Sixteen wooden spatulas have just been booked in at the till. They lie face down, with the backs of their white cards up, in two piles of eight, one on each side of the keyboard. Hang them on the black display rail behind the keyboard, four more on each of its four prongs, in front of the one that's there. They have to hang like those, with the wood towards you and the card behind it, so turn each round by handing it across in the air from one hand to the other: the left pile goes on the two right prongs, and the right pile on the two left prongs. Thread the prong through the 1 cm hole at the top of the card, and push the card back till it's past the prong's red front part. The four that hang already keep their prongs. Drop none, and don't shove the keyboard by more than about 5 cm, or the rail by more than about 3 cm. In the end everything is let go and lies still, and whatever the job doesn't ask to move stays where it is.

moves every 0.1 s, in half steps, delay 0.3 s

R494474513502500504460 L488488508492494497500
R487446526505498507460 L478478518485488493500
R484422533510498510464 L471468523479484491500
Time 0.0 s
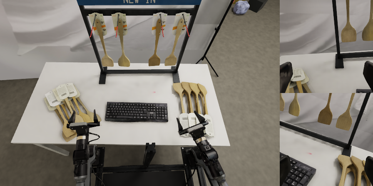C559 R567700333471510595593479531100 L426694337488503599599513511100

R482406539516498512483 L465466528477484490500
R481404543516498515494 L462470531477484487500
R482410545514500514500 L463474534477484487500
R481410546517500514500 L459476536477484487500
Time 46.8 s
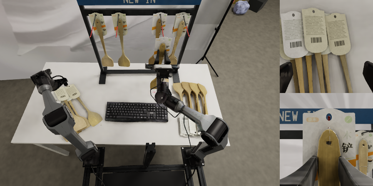C559 R530634391501463593600501499027 L373706381486594532587496550099

R501496506504504495490 L468492508501494511500
R501494506504504495490 L472488506503494510500
R500494503504504495490 L479488504503496510500
R500494503504504495490 L481486505504496508500
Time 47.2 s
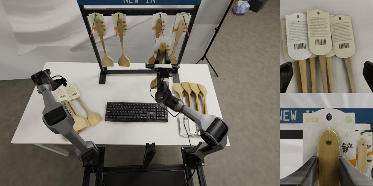C559 R530634392502463593600501498027 L370707382483594530585499552099

R500496503504504495490 L483486505504498508500
R500496503504502495490 L483486505504498508500
R502496501504502495490 L486488504505498507500
R500496500 L489490504503498505500
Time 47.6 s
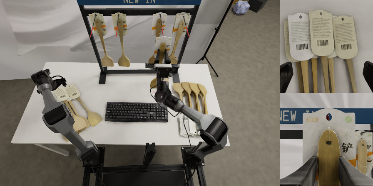C559 R530634392502462593600501498027 L369707382482594529585500553099

L493494502
L497496500
hold
hold
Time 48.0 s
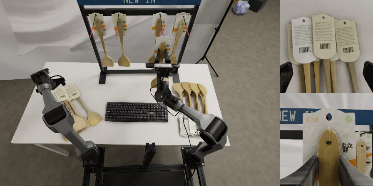C559 R530634393503461592600500497027 L367706383479593531585502553099

hold
R499502504 L512526492492498504460
R501502508 L524552483484494508460
R501502508 L526558480482494506460
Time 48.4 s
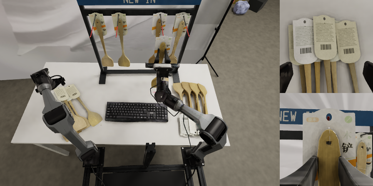C559 R530634393502461592600499497027 L367706383478593531584502554099

R499500507502502501490 L529566482482494506479
R498498506 L528570481482494506492
R498498506 L524562486485496506500
R498498506 L520570485485496506500
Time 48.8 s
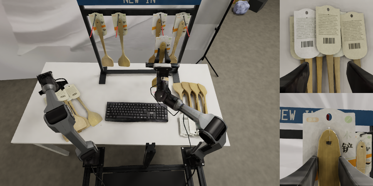C559 R530634394503461592600499496027 L369713380474594523582509556049

R499500507 L517582485486496504500
R501500506 L514576486488498503500
R499502507 L511580486490500503500
R499502507499500502490 L507574488493500502500
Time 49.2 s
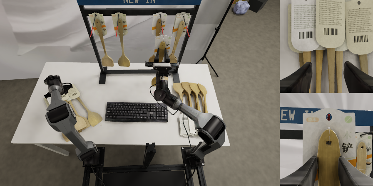C559 R530634394504460592600499495027 L371721378470594516580515558044

R499504507 L505572491
R498502506 L506552492
R499504507 L505544494
R498504509499500502490 L505542494
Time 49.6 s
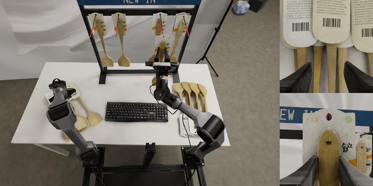C559 R530634396504460592600498495027 L372733375468594511578520559044

R500506510 L505542491
R498504509 L503540490
R499504507499500502490 L503534490
R498502512 L505530491
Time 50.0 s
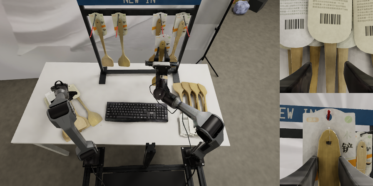C559 R530635397505460592600498494027 L372739375467594512578520559044

R496500515500502503490 L503528490
R498500519 L503528490
R499500517 L502528488494500498500
R501500511 L502522488494500498500
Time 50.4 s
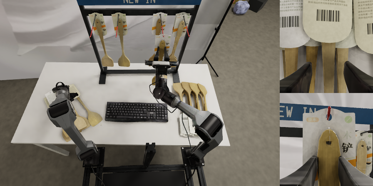C559 R530635398505460592600498493027 L372743375467594512579520558044

R501498506 L503518490
L503514490
L503512490
L505512491
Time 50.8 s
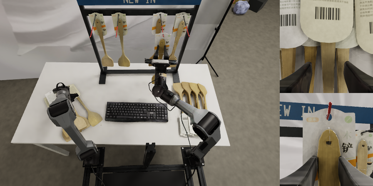C559 R530636401507460591600498492027 L372745375467594511579520558044

L505512491
L505512491
L503508492
L501504496
hold
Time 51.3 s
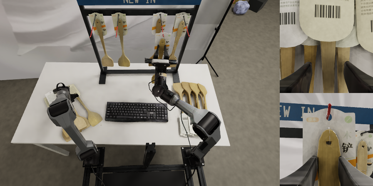C559 R530635401507460591600499492027 L372746374468594510579521558044

hold
hold
hold
R500500528 L500500500500500500460
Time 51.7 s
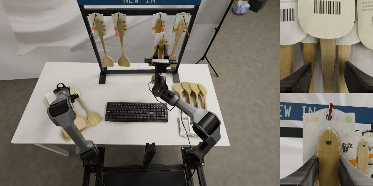C559 R530635401506460591600498493027 L372747373468594510579521557044

R501500560499496502490 L500500500500500500460
R500502571 L500500500500500500471
R497504577498494499490 L500500500500500500484
R498500580498492499490 L500500500500500500484
R497498574500492497490 L500500500500500500484
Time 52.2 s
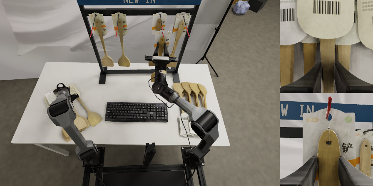C559 R530635406506461592600500493027 L372747373468594510579521557017

R497500577500492497490 L500496500
R498500580500494497490 L502494501
R497502574498494499490 L501494498
R498502567 L521470499504506495490
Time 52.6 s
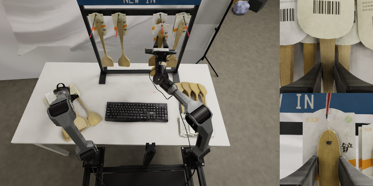C559 R530636420503462592600500497027 L372747373468594510579521557017

R496502563 L543448501509512489490
R498502547 L544446502509512489490
R499502527498500499524 L556444501513514487490
R500502510498500499524 L565444498515516484490
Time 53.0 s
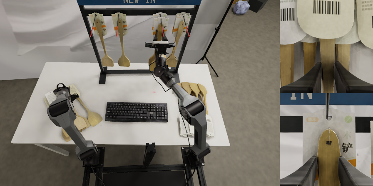C559 R530636432501462592600501500027 L373745373469594511580520557017

R499502502498500499519 L574442497517520482490
R499506502 L580438499518522484490
R499506502 L582438496521522483490
R499506502 L579442497520520485490
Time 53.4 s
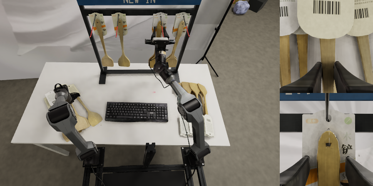C559 R530635437500462592600501500046 L379738372475595517584512553017

R498508480 L581444495521522483490
R500510459 L585442493521522483490
R500506446 L580444492521522483490
R499484425505492504500 L580444492521520483490
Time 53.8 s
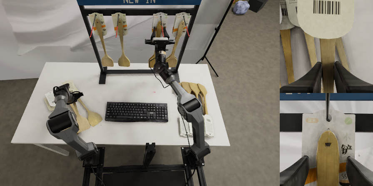C559 R530636437500462593600501500049 L392729371487595530590499543017

R495472409506484505500 L580444492522520482490
R498468406507480508500 L577444493522520485490
R494470414505474509500 L581442491524522483490
R494474421504470511500 L584438490525522482490
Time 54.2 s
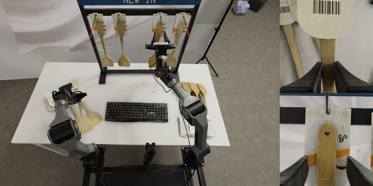C559 R530639429498466594600500502049 L403721369498592540593487533017

R491480434503470510500 L579442491524520483490
R484488436498466512500 L580442489524520483490
R485492439496466512500 L581440488524522483490
R488494444494468511500 L577442490524520483490
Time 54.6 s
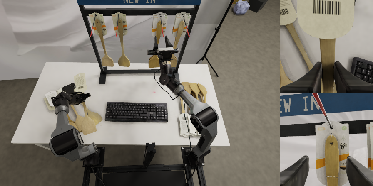C559 R530635416487464592599505516049 L414713367510586550595476522017

R485492442494468511500 L578438488522522482490
R483494441494466511500 L581436488523522480490
R482494442494470511500 L576438489522522482490
R480494441494468511500 L578436488522524482490
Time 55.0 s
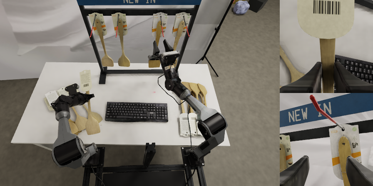C559 R528634408475465590595511531049 L423706365520580557594468511017

R477492439493468512500 L580434487522524482490
R479492443493470512500 L577436487522522482490
R476488443494468513500 L576434484522524482490
R473486440494468513500 L581430482522526482490
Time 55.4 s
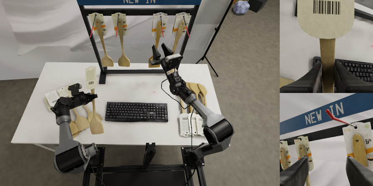C559 R525633400462466586587519545049 L433698363533571562591459499017

R474488446496468512500 L575432483521524483490
R474484446497468513500 L576428481522524482490
R471480446497466513500 L576422481523526480490
R474478449499468514500 L571424482522524482490
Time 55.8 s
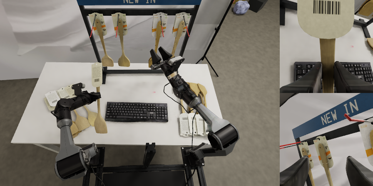C559 R521631390449466580575528560049 L444689361546561564586452483017

R476474450500468516500 L572420480523526480490
R477472449500466516500 L573416479525526482490
R479474453502468514500 L569418481524526483490
R481474454499466514500 L569414478525526482490
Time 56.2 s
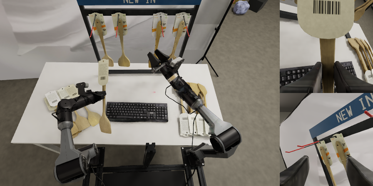C559 R517629384440465572562536570049 L454681359558551563579447470017

R483472454499464514500 L571412475525526479490
R487472459500466513500 L564418474523524480490
R488470457500464513500 L564414471523526480490
R489470456500462513500 L565410470525526479490
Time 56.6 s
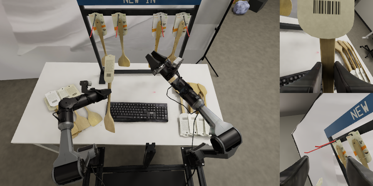C559 R514626378432462562548541578049 L464671357569540560570444457017

R490476461498466512500 L559416470523524480490
R491480463496464512500 L558414469522526479490
R491484463494462511500 L559410468523526477490
R493488467494464508500 L553418468522524479490
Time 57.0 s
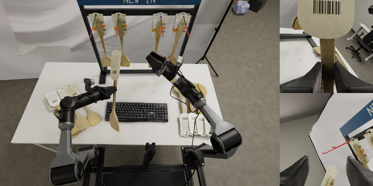C559 R513622373425458550530545584049 L473661354579528555559443444017

R493488464492464507500 L553418468522524479490
R493488464493464505500 L549422470519524479490
R492488465493466505500 L545424472519522479490
R493492474496474505500 L530440478515516484490
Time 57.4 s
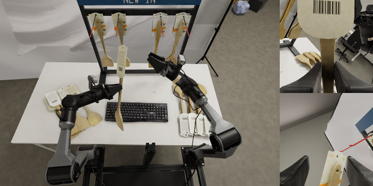C559 R512619368419454538512550586049 L481651350587515547547444432017

R487494477498478503500 L525446479513514487490
R485494478500482503500 L522450482510512487490
R483494479500482503500 L523452480510514487490
R483496479502482501500 L519456482510512487490
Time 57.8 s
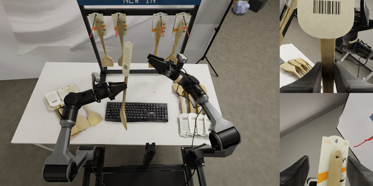C559 R511617363416453527497553585049 L487643347592506539536446424017

R484496482500484500500 L517460482510512490490
R484498482500486500500 L515462484510510490490
R484498482499486502500 L515462484509510489490
R484498482500486503500 L517462482509510489490
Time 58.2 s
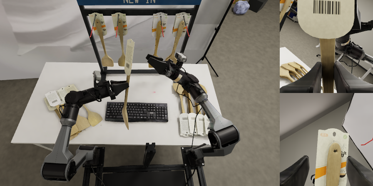C559 R510615362415452522492553585049 L489640346593502536531447421017

R485498483500486503500 L514464483507510491490
R490498487500490500500 L511468486506508492490
R492500491500492500500 L506472489506506492490
R493500492500494500500 L506476489505506494490
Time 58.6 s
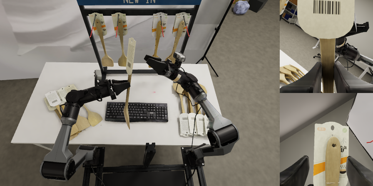C559 R508615360414451517487553584049 L491637345595499532527449419017

R493502492 L506478489505506494490
R493502492 L506478489505506494490
R494502495 L504478488505506494490
R497502498 L503482490504504495490
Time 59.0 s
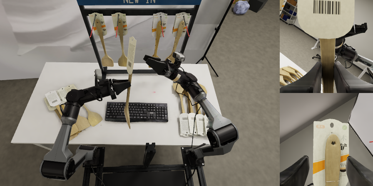C559 R508614359414451515485553584049 L492636345595498532526449418017

L503488492
L502496497
L501498498
hold
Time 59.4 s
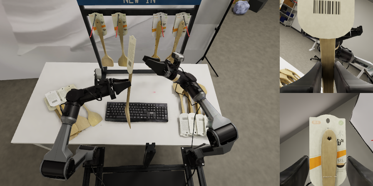C559 R507614358414451514483553583049 L492634344595495530523450417017

hold
R478486505502490507500
R456470511502480514500
R453472508502480514500
R463478504500486510500
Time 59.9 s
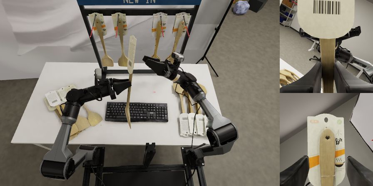C559 R507614358414451513483552583049 L492633343596495529523450416017

R477484500502492507500
R484486498502494507500
R486488499501496506500
R490490500
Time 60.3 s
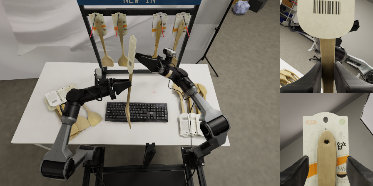C559 R499611360416446504472550582049 L492633343596495529523450416017

R490490500
R490490500500500503500
R490492503
R494496508
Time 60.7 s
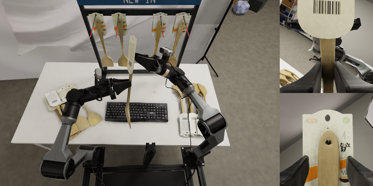C559 R496610359417445500468548582049 L492633343596495529523450416017

R498496509
R500498510
R501496508
R501496508499504502460
